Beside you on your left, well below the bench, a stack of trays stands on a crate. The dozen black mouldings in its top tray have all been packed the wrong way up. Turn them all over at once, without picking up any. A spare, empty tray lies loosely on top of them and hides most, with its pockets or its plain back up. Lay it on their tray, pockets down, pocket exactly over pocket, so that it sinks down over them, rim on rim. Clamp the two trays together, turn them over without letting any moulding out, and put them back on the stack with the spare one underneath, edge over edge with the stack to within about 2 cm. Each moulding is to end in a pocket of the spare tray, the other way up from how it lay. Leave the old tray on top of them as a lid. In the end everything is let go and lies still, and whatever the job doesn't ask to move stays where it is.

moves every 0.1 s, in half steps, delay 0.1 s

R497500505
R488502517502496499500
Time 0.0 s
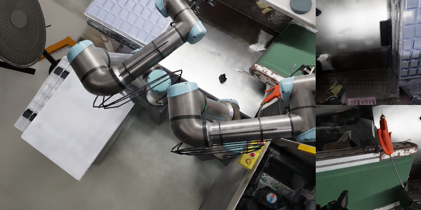C576 R663765344531588537425499566088 L553762441531587539423499563088

R477506538500492497500
R457512561502486493500
R435516585504480492500
R412518607505476491500
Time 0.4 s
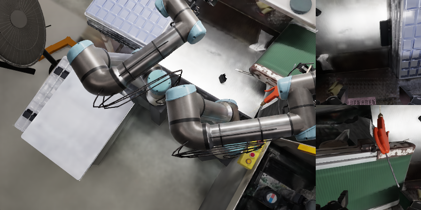C576 R660766350531587538423500563088 L553762441531587539423499563088

R387520623508472488500
R361522634511468488500
R335522640514464488500
R310522637517460489500
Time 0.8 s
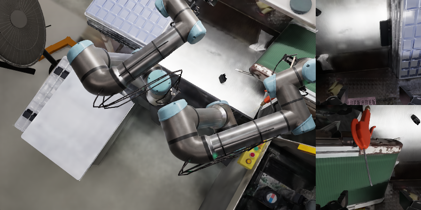C576 R646768365530584545416501553088 L553762441531587539423499563088

R286522631521458491500
R266520616525456492500
R316516583519466495500
R308514566522466498500
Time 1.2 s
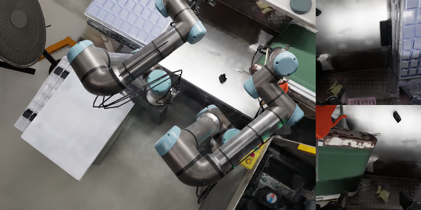C576 R621771380524579557408501538088 L553762441531587539423499563088

R301512551523466499500
R283512540525464502500
R273510525527464504500
R276508509526464507500
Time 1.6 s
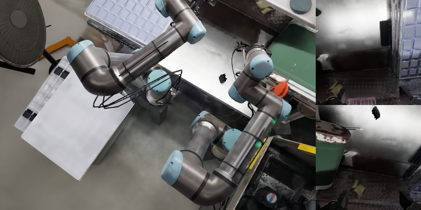C576 R597772386516573567403498525088 L553762441531587539423499563088

R293508495522466508500
R321506485520470509500
R354504481515476508500
R394502482511482507500
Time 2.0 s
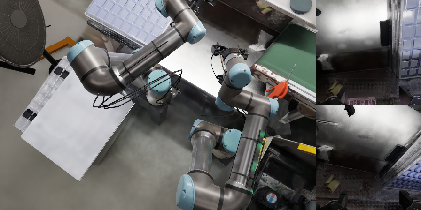C576 R573773386504567574401494511088 L553762441531587539423499563088

R432502487507490505500
R461502491504494502500
R481500495
R490500498
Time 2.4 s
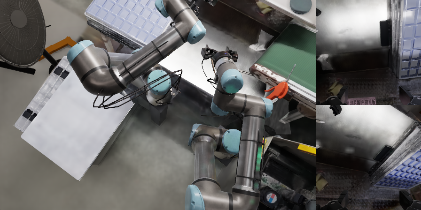C576 R565773385499565576401492506088 L553762441531587539423499563088

R496500498
hold
hold
R494500499
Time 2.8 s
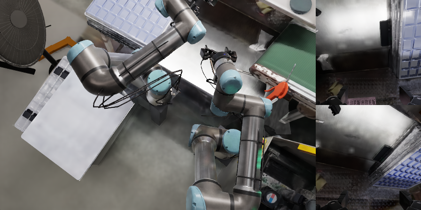C576 R565773384499564577401492506088 L553762441531587539423499563088

R481502495501498504500
R457502489501496507500
R428504482500492513500
R398506468501488517500
R369506455499484521500
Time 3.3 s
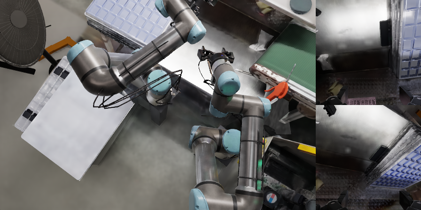C576 R559773383495564577401488504088 L553762441531587539423499563088

R344508437499482527500
R323508419499480530500
R308508394497476534500
R297508372494474536500
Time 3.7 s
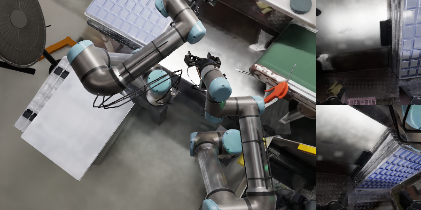C576 R539774375482563576403477496088 L553762441531587539423499563088

R295508348491472539500
R297508325488472541500
R348508358490478532500
R357508343487476531500
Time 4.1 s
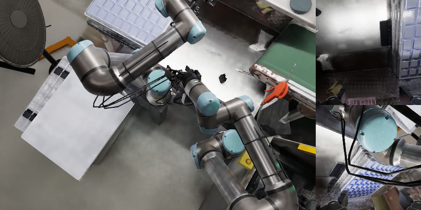C576 R515775357464561571409461486088 L553762441531587539423499563088

R365506326486476533500
R365506297481472537500
R370506275477470538500
R404504319480476529500
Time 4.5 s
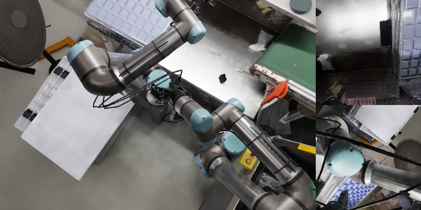C576 R499775336448558562417448480088 L553762441531587539423499563088

R418504314479476528500
R432504309478476526500
R442504296475476526500
R454504291472476526500
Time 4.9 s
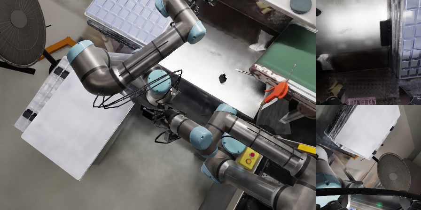C576 R489776313435556551426436477088 L553762441531587539423499563088

R467504298474476525500
R479504315474478522500
R489504340477480516500
R496502370480484514500
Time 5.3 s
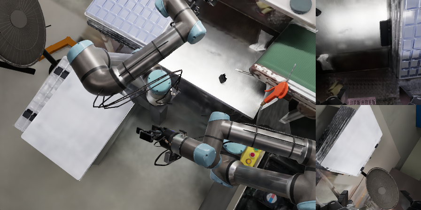C576 R485776289425554538436427478088 L553762441531587539423499563088

R500502406486488509500
R501502442491492505500
R502502467494496502500
R500502484
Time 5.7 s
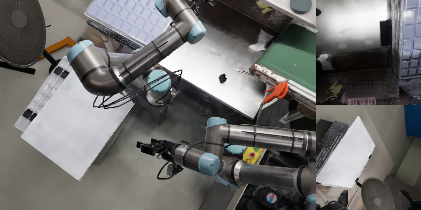C576 R485776278421553531439423479088 L553762441531587539423499563088

R499502493
hold
hold
hold
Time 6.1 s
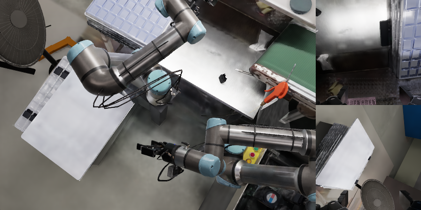C576 R485776277421553531440423479088 L553762441531587539423499563088

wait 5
R496496501
R487496503501502502500
R470492507501502504500
R449490511501504507500
R426488515501506510500
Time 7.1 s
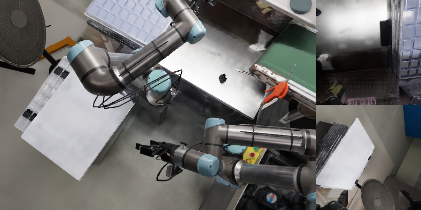C576 R482776278421553531440423479088 L553762441531587539423499563088

R403490518502506512500
R381494523502508514500
R363502526501510517500
R346514527500510518500
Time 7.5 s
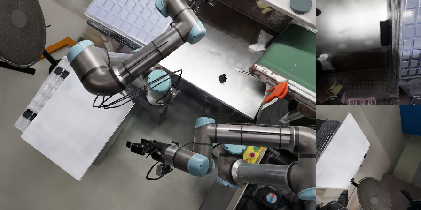C576 R470775280420549534443420481088 L553762441531587539423499563088

R333530527501512520500
R323548525501512523500
R319570523499514524500
R319594520499514527500
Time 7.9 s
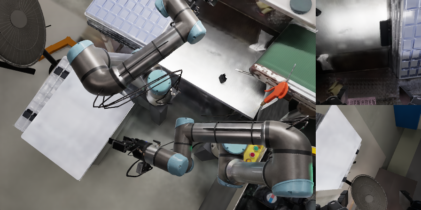C576 R450779284418542538449415483088 L553762441531587539423499563088

R324620517499514527500
R334646513497514528500
R350672510497516528500
R370696507496516529500
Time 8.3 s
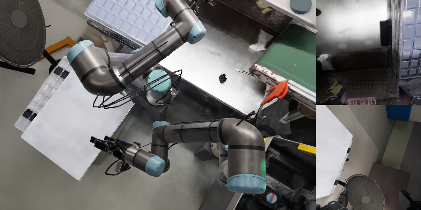C576 R428793286416533543458410487088 L553762441531587539423499563088

R395716502496516529500
R422732500494514531500
R451744497493514529500
R481752495493514529500
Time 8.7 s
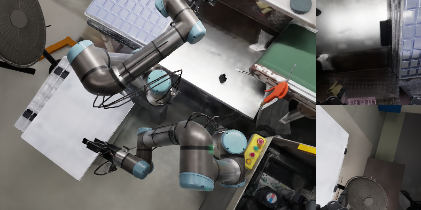C576 R416819286415523548469405491088 L553762441531587539423499563088

R508754494493512529500
R533752493493512526500
R557742494493512526500
R576728494494510524500
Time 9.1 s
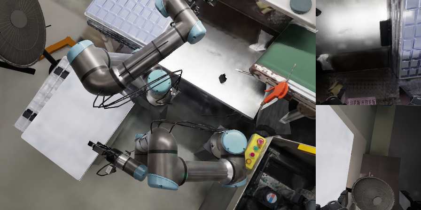C576 R416849286416515552480402495088 L553762441531587539423499563088

R587710495494510524500
R593688496494508521500
R594664497494508518500
R587638498494506515500
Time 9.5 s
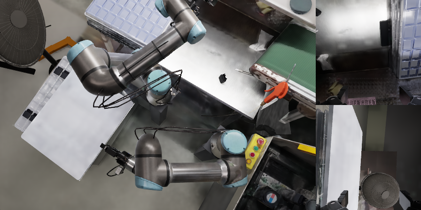C576 R426874285417508555489401498088 L553762441531587539423499563088

R574608498496504511500
R557578500496504508500
R538548499
R523528499
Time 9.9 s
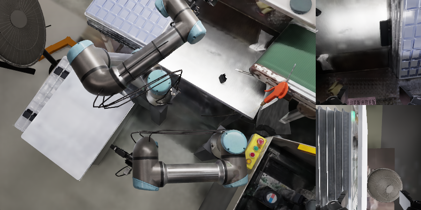C576 R434886285418505557493400500088 L553762441531587539423499563088

R512514498
R506506498
R504502499
R502502499
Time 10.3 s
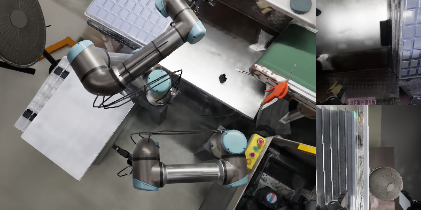C576 R436888285418505557494400500088 L553762441531587539423499563088

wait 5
R492504506500500500491
R483512511500500500491
R476518518500500500491
R470522523
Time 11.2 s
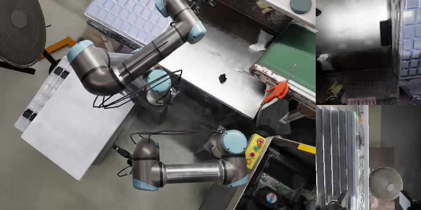C576 R435889286418505557494400500082 L553762441531587539423499563088

R475518520
R473518520502500499491
R471516522502500499491
R470516523502500499491
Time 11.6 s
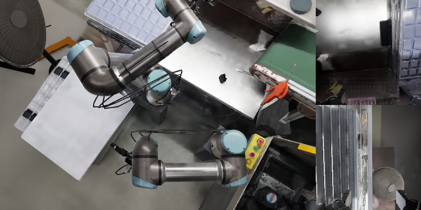C576 R431891288418505557494400500079 L553762441531587539423499563088

R470516523
R471514522
R473512520500500500491
R475510520500500500491
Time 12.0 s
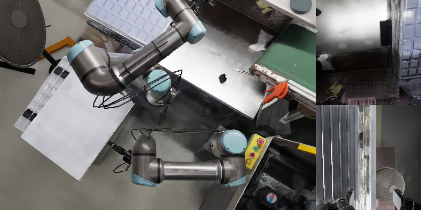C576 R428893291418505557494400500070 L553762441531587539423499563088

R477508519500500500491
R480508517
R482506515
R482506513
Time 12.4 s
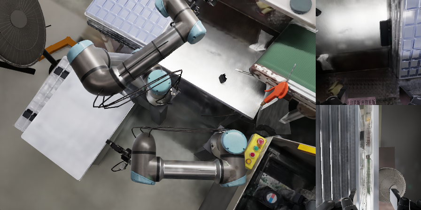C576 R425894293418505557494400500061 L553762441531587539423499563088

R483504511
R486504512
R488504510
R488504510
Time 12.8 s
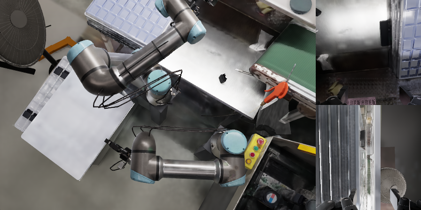C576 R423894294418505557494400500061 L553762441531587539423499563088

R489504509
R491502508500500500485
R492502506500500500485
R492502506500500500485
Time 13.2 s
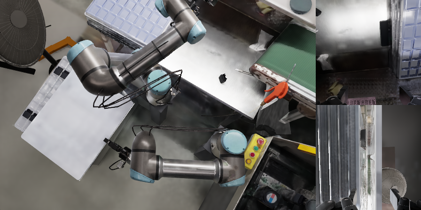C576 R422894295418505557494400500061 L553762441531587539423499563088

R492502506
R492502506500500500493
R492502506
R492502506
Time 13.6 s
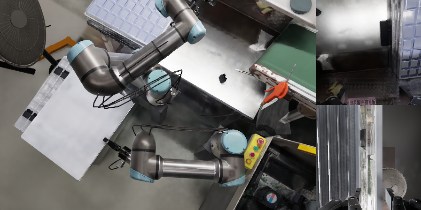C576 R421895295418505557494400500046 L553762441531587539423499563088

R492500506
R492500506
R492500506
R492500506
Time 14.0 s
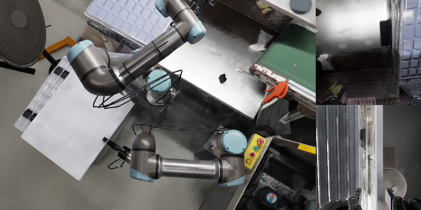C576 R420895296418505557494400500045 L553762441531587539423499563088

R494500505
R497500505500500500460
R497500505500500500460
R498500504500500500460
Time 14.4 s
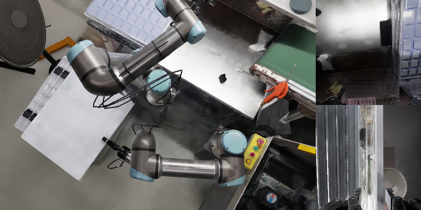C576 R420895296418505557494400500045 L553762441531587539423499563088

hold
R498502501502500499465
R500500500500500500475
R500500500500500500475
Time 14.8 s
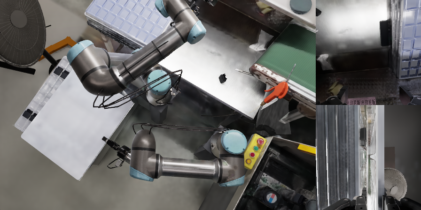C576 R420895297418505557494400500025 L553762441531587539423499563088

R500500500500500500475
hold
R498484501
R495470504
R489462512
R480456519501498502490
R475464526
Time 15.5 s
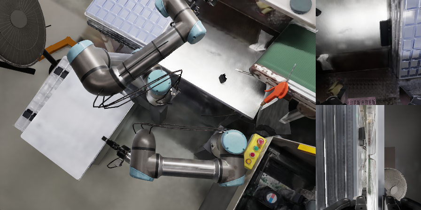C576 R419892298418505557494400500025 L553762441531587539423499563088

R472474531
R470482536
R468486537
R468488540500498500490
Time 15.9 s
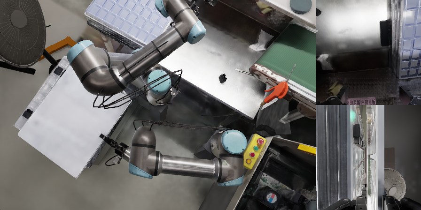C576 R416890301418505556494400499025 L553762441531587539423499563088

R468490540
R473490533
R473492533
R472494531498498501490
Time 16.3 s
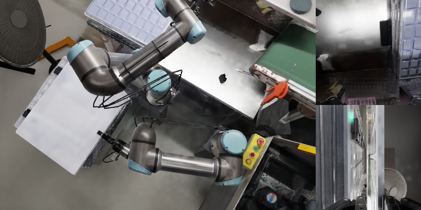C576 R412889306417505556494400499025 L553762441531587539423499563088

R470494536
R470496536
R470496536
R471498534500498500490
